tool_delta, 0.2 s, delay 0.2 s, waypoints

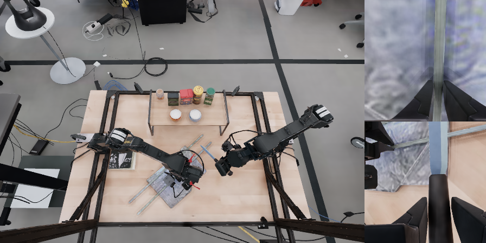R 199 874 199, -53 85 -3, 66 43 61, 19. L 7 999 169, 2 100 2, -69 0 72, 8. Camera 1027, 2 90 43, 100 -3 0

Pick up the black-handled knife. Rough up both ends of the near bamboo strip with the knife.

R501500499500500501481 L500500504500500500492
